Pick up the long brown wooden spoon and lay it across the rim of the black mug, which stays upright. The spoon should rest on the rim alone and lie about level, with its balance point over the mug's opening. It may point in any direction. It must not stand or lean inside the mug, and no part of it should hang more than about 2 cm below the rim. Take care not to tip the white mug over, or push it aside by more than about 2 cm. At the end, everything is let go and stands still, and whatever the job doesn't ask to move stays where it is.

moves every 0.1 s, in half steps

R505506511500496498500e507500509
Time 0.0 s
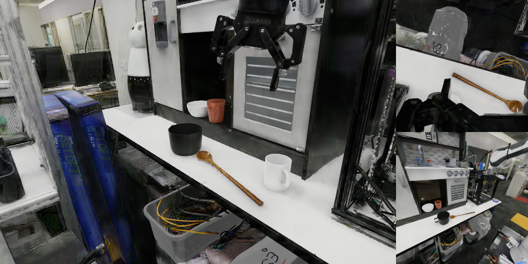C521 R523524356485599504416485552088e434440288

R517524543499484494500e524498533
R532554591495466489500e547500569
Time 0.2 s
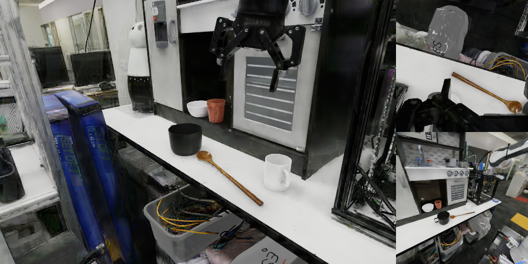C521 R523525358486599503414486550088e435440289

R545592647494444483500e574504611
R547632698494426481500e597518652
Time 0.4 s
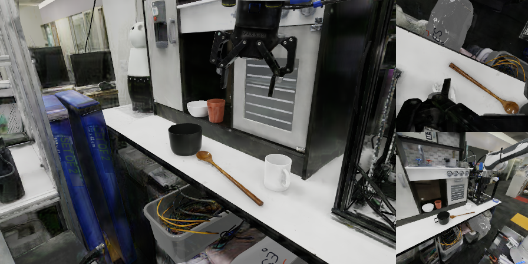C521 R525531369490600501408490537088e439440295

R538670733494412481500e611536684
R530632673493434489500e588534643
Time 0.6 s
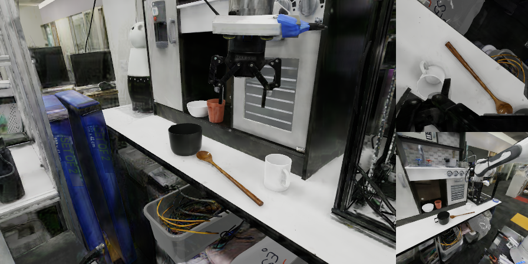C521 R525544385495600498402495517088e445442307

R515650677495430491500e585552648
R498662685501422490500e577568651
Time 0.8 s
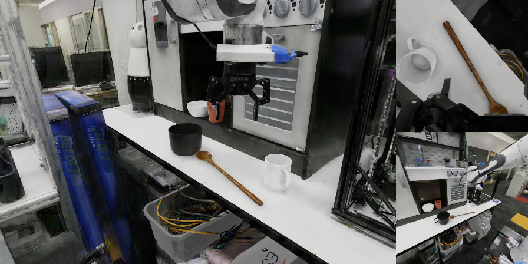C521 R524555397496600496400496500088e451445318

R469682704505414491500e569584654
R472638652503436494500e549568615
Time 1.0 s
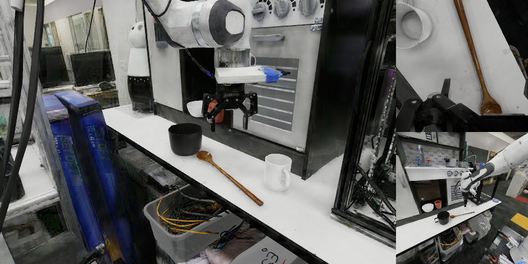C521 R520569411498600497402498480088e455450328

R462634634504442497500e543572606
R467612613506450497500e533566585
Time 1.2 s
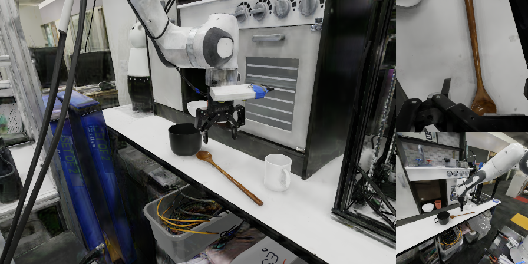C521 R515580420499600497406498467088e458456336

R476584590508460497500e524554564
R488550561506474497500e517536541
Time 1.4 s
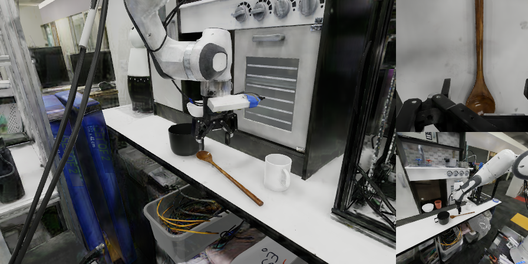C521 R512587426498600498409498458088e460459340

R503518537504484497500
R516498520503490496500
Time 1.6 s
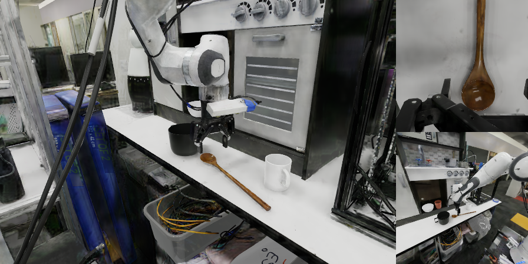C521 R511589428498600498411498455088e461461342

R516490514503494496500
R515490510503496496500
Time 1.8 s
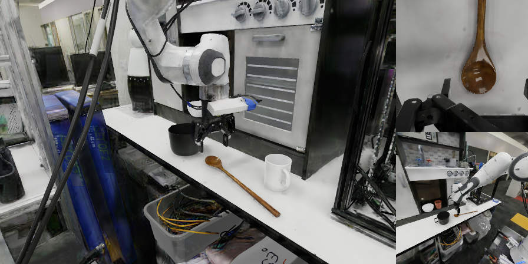C521 R512589429499600499411499455088e461461342

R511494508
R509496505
